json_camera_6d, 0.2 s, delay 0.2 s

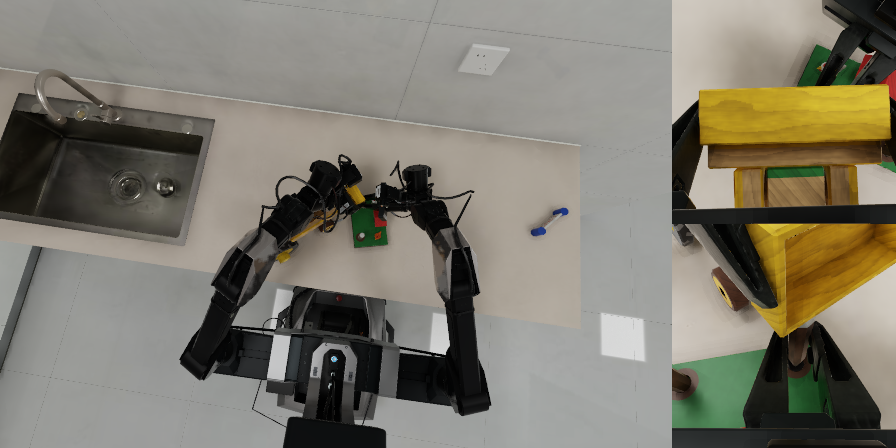R 75 -66 893, -93 -3 37, 10 -98 18, 13. L 45 -96 842, 63 -24 74, 52 84 -17, 95. Camera 950, -1 -19 -98
{"right": {"position": [0.075, -0.066, 0.893], "rotation": [-0.356, -0.208, -0.911, 0.100, -0.978, 0.184], "gripper": 0.013}, "left": {"position": [0.045, -0.096, 0.842], "rotation": [0.580, -0.490, -0.650, 0.521, 0.837, -0.166], "gripper": 0.095}}

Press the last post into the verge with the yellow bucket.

{"right": {"position": [0.075, -0.066, 0.893], "rotation": [-0.356, -0.208, -0.911, 0.099, -0.978, 0.184], "gripper": 0.032}, "left": {"position": [0.045, -0.096, 0.845], "rotation": [0.588, -0.490, -0.643, 0.519, 0.839, -0.164], "gripper": 0.054}}
